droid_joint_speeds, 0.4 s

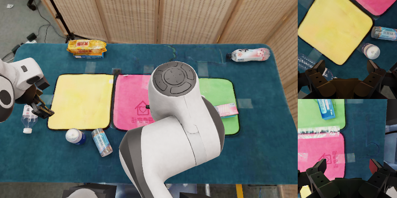R joints 13 -31 23 -153 11 123 69, 307 -37 255, 3 -4 -100, -100 -4 -3, 85. L joints 17 -29 5 -157 -1 130 25, 345 381 231, 5 -4 -100, -74 -67 0, 85. Camera 154 0 849, 36 4 -93, 9 -100 0

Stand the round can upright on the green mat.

[0.04, 0.23, 0.19, 0.12, 0.01, 0.12, 0.23, 0.00, 0.12, 0.19, 0.04, 0.03, 0.00, 0.18, -0.20, 0.00]
